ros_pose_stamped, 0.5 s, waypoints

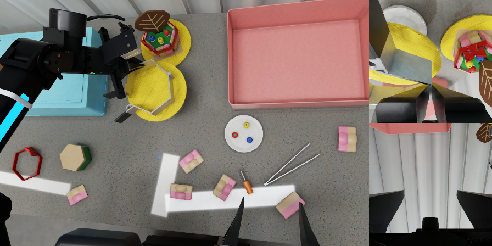R 248 -257 278, 100 -4 -9, 4 100 2, 84. L 539 29 147, 19 -55 -81, 94 33 0, 3. Camera 322 -210 726, 13 21 -97, 3 -98 -21
right_pose: {position: {x: 0.2480, y: -0.2570, z: 0.2775}, orientation: {x: 0.023, y: 0.737, z: -0.008, w: 0.676}}
right_gripper: {position: 0.0838}
left_pose: {position: {x: 0.5392, y: 0.0291, z: 0.1473}, orientation: {x: 0.551, y: 0.777, z: -0.175, w: 0.249}}
left_gripper: {position: 0.0029}

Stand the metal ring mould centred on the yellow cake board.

right_pose: {position: {x: 0.2480, y: -0.2571, z: 0.2776}, orientation: {x: 0.023, y: 0.737, z: -0.008, w: 0.676}}
left_pose: {position: {x: 0.5389, y: 0.0275, z: 0.1316}, orientation: {x: 0.552, y: 0.777, z: -0.175, w: 0.249}}
left_gripper: {position: 0.0000}
